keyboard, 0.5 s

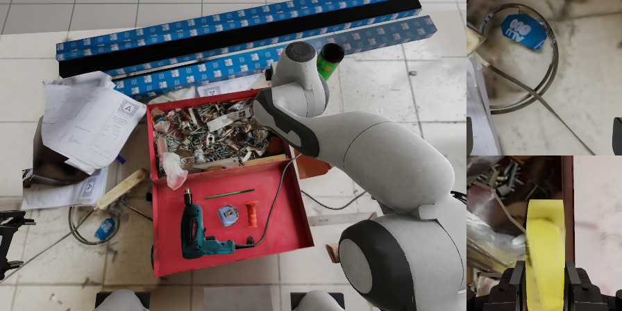R 155 811 385, 0 100 0, 99 0 14, 21. L -505 633 -42, 0 100 -1, -11 -1 -99, 83. Camera 927, 0 96 27, 100 0 0

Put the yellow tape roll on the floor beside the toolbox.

R> r52 x21
